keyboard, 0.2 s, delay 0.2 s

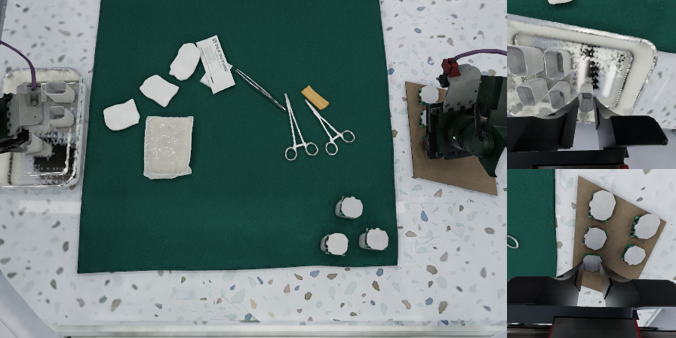R 339 822 258, -9 87 48, 99 1 16, 34. L -456 801 257, 40 92 6, 18 -1 -98, 28. Camera 843, -2 97 24, 100 2 0

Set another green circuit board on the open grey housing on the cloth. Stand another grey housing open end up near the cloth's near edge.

R> r3 x11 L> a1 r15 w2 i1 x13
